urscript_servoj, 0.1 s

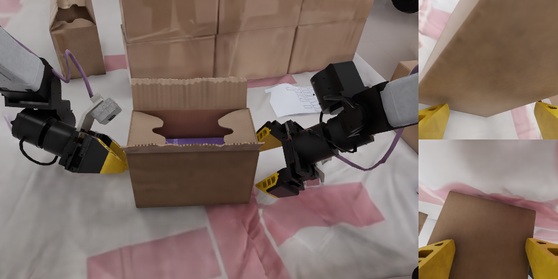R joints 18 87 37 -11 -41 109, 257 -110 56, 14 74 -66, -96 -6 -27, 68. L joints -5 120 63 -64 71 76, 252 131 60, -25 -93 -27, -71 -2 70, 81. Camera -150 0 495, 74 -3 -68, -1 -100 3
servoj([0.3186, 1.5246, 0.6534, -0.1977, -0.7195, 1.8987]) # right
rq_move(72) # right
servoj([-0.0859, 2.0976, 1.0915, -1.1187, 1.2415, 1.3262]) # left
rq_move(36) # left

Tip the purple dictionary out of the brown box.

servoj([0.3561, 1.5358, 0.6522, -0.0974, -0.6746, 1.9789]) # right
rq_move(75) # right
servoj([-0.1261, 2.0474, 1.0784, -0.9659, 1.2853, 1.1814]) # left
rq_move(39) # left
